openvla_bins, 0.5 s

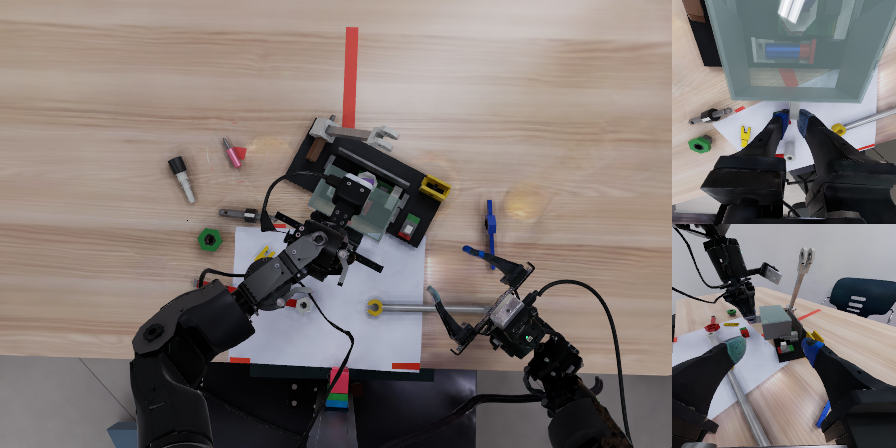R 162 65 1099, -74 -66 8, 67 -74 6, 69. L -1 22 1151, 11 -5 99, 89 46 -8, 10. Camera 1209, 0 -7 -100

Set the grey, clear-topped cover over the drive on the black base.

128 128 128 128 128 128 191 126 127 134 128 127 128 0
